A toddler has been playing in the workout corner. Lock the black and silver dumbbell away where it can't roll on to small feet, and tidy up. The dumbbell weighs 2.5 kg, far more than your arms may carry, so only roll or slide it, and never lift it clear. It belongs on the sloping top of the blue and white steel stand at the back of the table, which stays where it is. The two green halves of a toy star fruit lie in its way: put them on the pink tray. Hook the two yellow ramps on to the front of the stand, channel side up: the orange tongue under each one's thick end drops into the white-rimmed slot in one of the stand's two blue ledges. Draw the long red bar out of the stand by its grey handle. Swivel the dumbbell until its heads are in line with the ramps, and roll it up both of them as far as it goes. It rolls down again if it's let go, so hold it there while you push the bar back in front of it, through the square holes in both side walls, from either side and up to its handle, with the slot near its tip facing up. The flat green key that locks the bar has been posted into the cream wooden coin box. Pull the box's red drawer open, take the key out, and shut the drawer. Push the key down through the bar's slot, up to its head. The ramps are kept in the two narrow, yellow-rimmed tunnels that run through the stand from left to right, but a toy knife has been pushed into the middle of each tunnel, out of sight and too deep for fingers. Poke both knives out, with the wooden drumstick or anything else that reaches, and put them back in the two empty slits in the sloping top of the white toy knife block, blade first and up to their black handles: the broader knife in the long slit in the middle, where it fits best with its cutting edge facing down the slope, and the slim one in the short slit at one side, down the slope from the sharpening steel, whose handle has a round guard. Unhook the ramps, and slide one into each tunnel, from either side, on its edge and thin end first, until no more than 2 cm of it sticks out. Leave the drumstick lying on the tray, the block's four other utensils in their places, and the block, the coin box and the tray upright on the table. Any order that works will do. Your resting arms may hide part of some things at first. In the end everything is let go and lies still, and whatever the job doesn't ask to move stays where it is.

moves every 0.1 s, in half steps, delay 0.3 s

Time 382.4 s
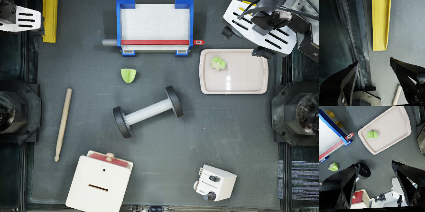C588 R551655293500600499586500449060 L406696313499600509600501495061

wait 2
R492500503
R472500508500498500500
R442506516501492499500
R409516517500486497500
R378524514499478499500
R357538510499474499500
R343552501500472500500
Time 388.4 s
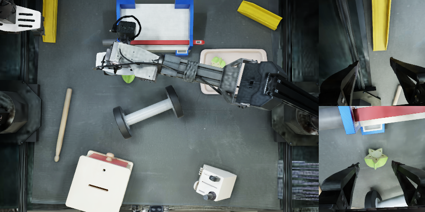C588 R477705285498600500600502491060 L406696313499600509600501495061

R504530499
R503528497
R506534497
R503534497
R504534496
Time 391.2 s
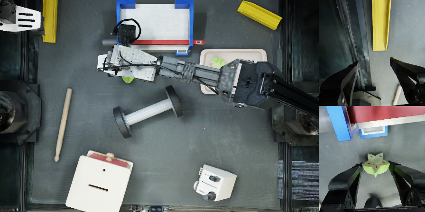C588 R477711285499600500600501492047 L406696313499600509600501495061

hold
hold
hold
hold
hold
hold
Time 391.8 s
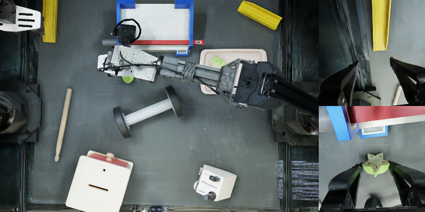C588 R477711285499600500600501492047 L406696313499600509600501495061

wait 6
R511456500
R524412499499498499490
R554390500500494500490
R579390500501492501490
R569422504
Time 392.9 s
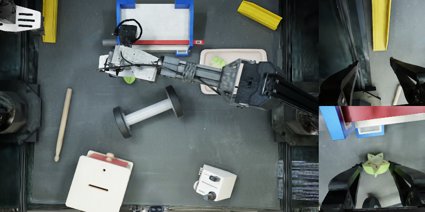C588 R480707284501600499600498493047 L406696313499600509600501495061

R548454509500498503490
R534472509
R531478506500498503490
R528476506
R527478507501498504490
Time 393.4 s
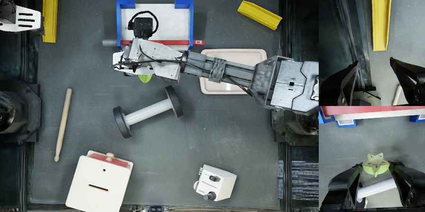C588 R494693283503600499600497498046 L406696313499600509600501495061

R525478506
R525478506500498503490
R527482504
R527482507501498504490
R528484506
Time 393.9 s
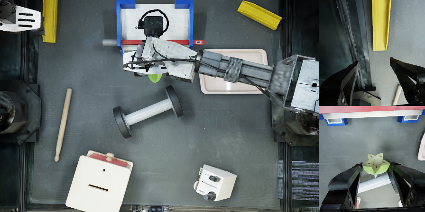C588 R500690283503600499600497500046 L406696313499600509600501495061

R528486503501498504490
R530488504
R530490507500498503490
R530488507
R528488506501498504490
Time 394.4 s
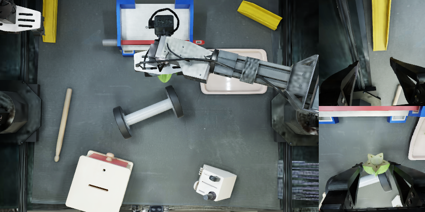C588 R507688283502600499600498503046 L406696313499600509600501495061

R527490504
R528492506500498503490
R530496504
R531496506500498503490
R530496504
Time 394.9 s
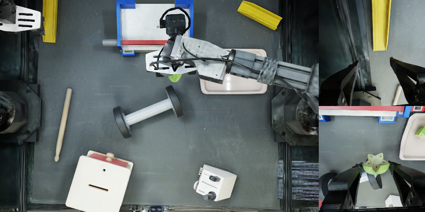C588 R514686283501600499600499506046 L406696313499600509600501495061

R530496504501498504490
R530498504
R527496504
R527500504500498503490
R530500504
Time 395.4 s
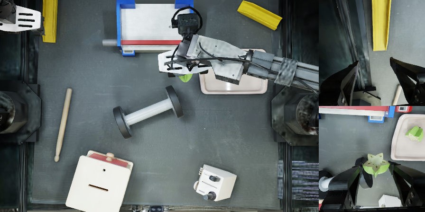C588 R522685283500600499600500508046 L406696313499600509600501495061

R530504504500500503490
R530504504503500503490
R530502504
R530502504500498503490
R531504506
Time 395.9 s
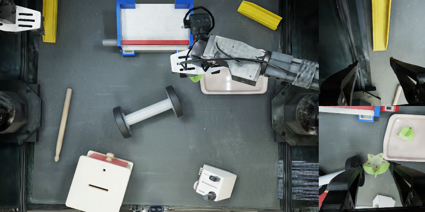C588 R529685282498600500600502510046 L406696313499600509600501495061

R530506504500500503490
R527506504
R528508503501500501490
R528510503
R530510504501500501490
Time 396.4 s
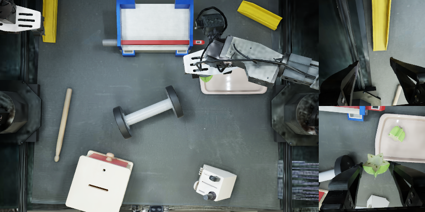C588 R536685282497600501599503512046 L406696313499600509600501495061

R531510506
R531512506501500501490
R530512504
R530512504501500501490
R528512506
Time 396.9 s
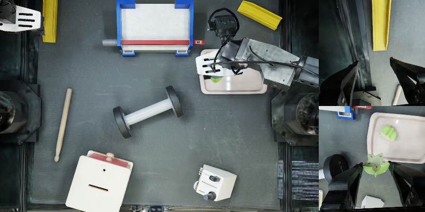C588 R544686282495600502599505513046 L406696313499600509600501495061

R530516504
R530516504
R530516504500500500490
R528516503
R528518503501502501490
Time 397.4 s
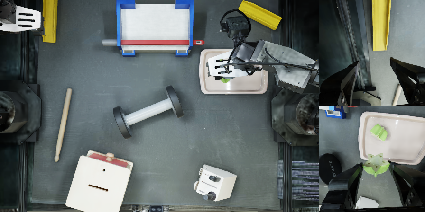C588 R551687282494600503599506514046 L406696313499600509600501495061

R530518501
R528516503
R527520504
R527522504
R527522504499504499490
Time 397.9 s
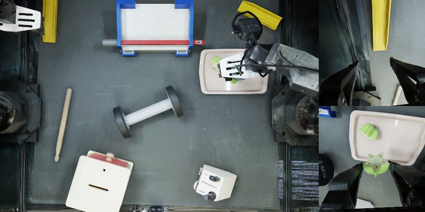C588 R558689282492600504599507514046 L406696313499600509600501495061

R528522503
R530524501497504497490
R527524501499504496490
R528524503499504496490
R527524501497504497490
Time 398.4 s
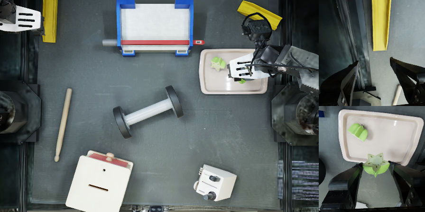C588 R564692282492600504599507513046 L406696313499600509600501495061

R525528503496504496490
R523530503496506493490
R521532501496506493490
R523534500494506492490
R521534501494506492490
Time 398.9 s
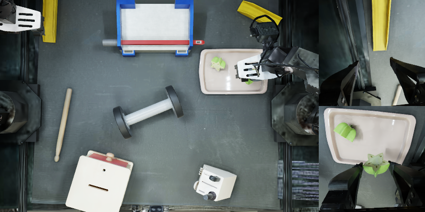C588 R570696282494600504599506511046 L406696313499600509600501495061

R521532501493504493490
R518530501494502494490
R516528501494504494490
R511524500494504494490
R507524499496504496490
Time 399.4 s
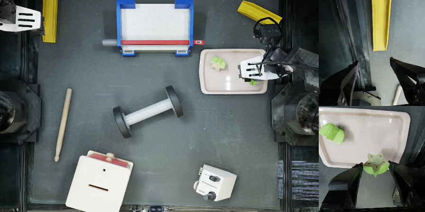C588 R575700282497600502600503508046 L406696313499600509600501495061

R504524499
R503526500
R503524500496502496490
R501522501496502496490
R501522501
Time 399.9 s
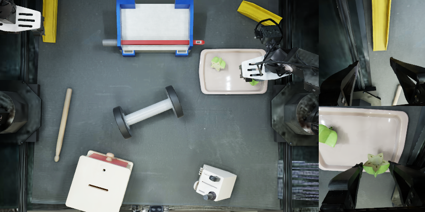C588 R576703282497600502600503507046 L406696313499600509600501495061

R503522500
R503522500
R501520499
R503520500
R503520500
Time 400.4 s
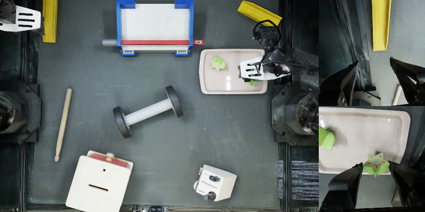C588 R576706282498600501600502507046 L406696313499600509600501495061

R504522499496502496490
R503522500496502496490
R503520500496502496490
R503520500
R504518499
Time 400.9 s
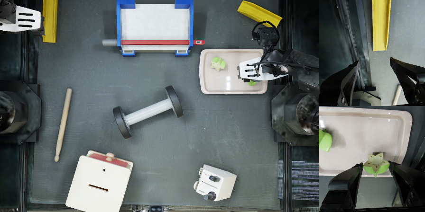C588 R576708282498600501600502507046 L406696313499600509600501495061

R503516500
R503512497
R503512500
R504510499
R504512496
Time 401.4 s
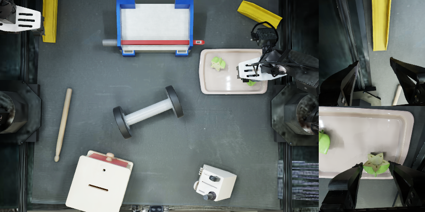C588 R576709282498600501600502507046 L406696313499600509600501495061

R501508499
R500504500
hold
hold
hold
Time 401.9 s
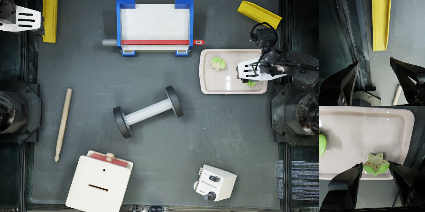C588 R577711282500600500600500507046 L406696313499600509600501495061

R499500501500502500516
R499500501500500500516
R499500501500500500512
R497498503
hold
hold
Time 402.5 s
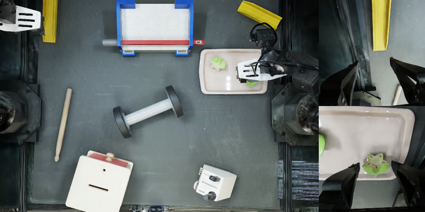C588 R577711282500600499600500506060 L406696313499600509600501495061

hold
R497498503
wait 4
L511500523
L517500542
L521500552
L516498538
L511498531
L511498531
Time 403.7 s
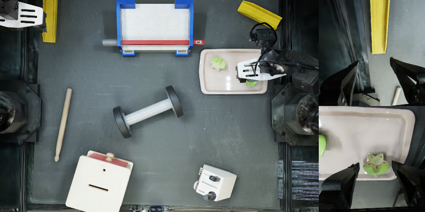C588 R577711282500600499600500506060 L408696317499600509600501495061

L511498531
L510498530
L508498525
L507498524
L507498524
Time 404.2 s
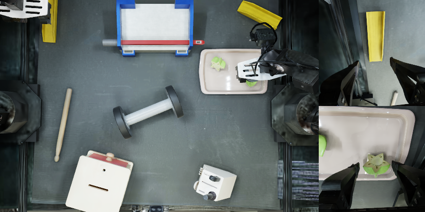C588 R577711282500600499600500506060 L410697323499600508600501495061

L507498524
L504498518
L501496516
L500494511
L500494511
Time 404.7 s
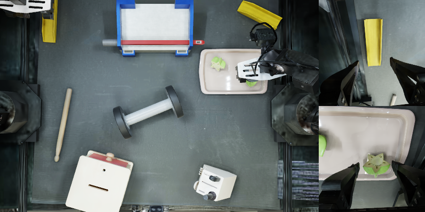C588 R577711282500600499600500506060 L412697326499600508600501495061

L500494508
L500494508
L499496507
hold
hold
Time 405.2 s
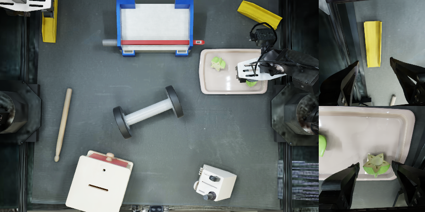C588 R577711282500600499600500506060 L412697327499600509600501495061

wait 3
L504528501
L507550507
L506560506
L504554499
L503546494
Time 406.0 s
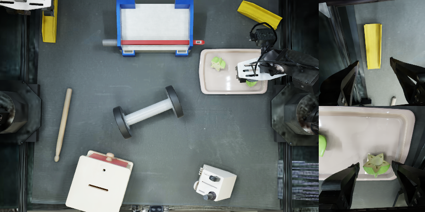C588 R577711282500600499600500506060 L412699329500599510600501495061

L499540493
L497534492
L497530489
L499526490
L499524490
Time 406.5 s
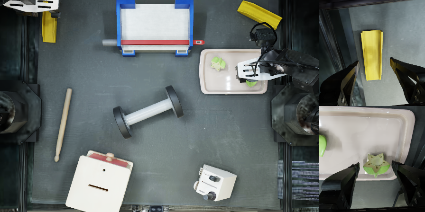C588 R577711282500600499600500506060 L413708330500599510600500494061

L497524489
L497522489
L497518489
L497512489
L497508489
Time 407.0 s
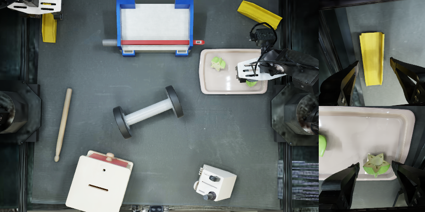C588 R577711282500600499600500506060 L413712331500599510600500494061

L496508487
L497506489
L496506490
L497506492
L500502494
hold
